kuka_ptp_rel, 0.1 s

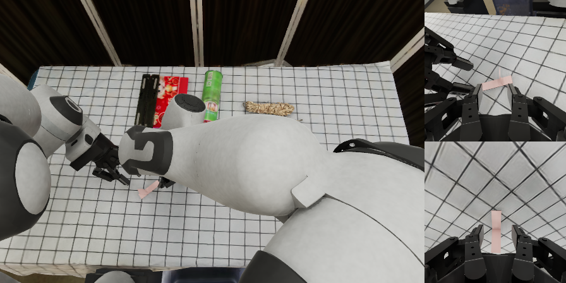R joints 29 24 15 -129 41 145 10, 336 162 62, -32 35 -88, -74 -67 0, 42. L joints -9 21 25 -137 -37 108 152, 335 241 70, -44 -60 -67, -55 77 -34, 38. Camera 166 -13 844, 35 2 -94, 5 -100 0

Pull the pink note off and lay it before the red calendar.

R: PTP_REL {A1 0.12, A2 0.27, A3 0.03, A4 0.07, A5 0.12, A6 0.23, A7 -0.07}
R: GRIP(41.8)
L: PTP_REL {A1 -0.25, A2 -0.04, A3 -0.30, A4 -1.23, A5 -0.64, A6 0.98, A7 0.53}
L: GRIP(37.7)
